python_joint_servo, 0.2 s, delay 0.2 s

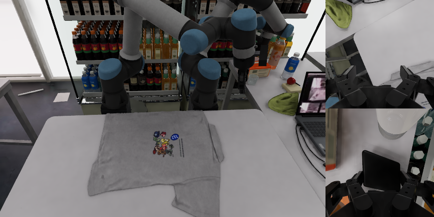R joints -239 -57 92 -115 -87 198, 441 -697 47, -5 17 -98, 97 23 -1, 68. L joints -307 -79 95 -116 -75 -13, -212 -344 258, 10 -28 -95, -91 36 -20, 85. Camera -923 15 738, 76 -3 -65, -2 -100 1
right.servo_j([-4.169, -0.997, 1.599, -2.004, -1.521, 3.451])
right.gripper.move(0.068)
left.servo_j([-5.367, -1.372, 1.660, -2.031, -1.314, -0.234])
left.gripper.move(0.085)

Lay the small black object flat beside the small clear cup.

right.servo_j([-4.172, -1.023, 1.564, -1.947, -1.521, 3.448])
right.gripper.move(0.048)
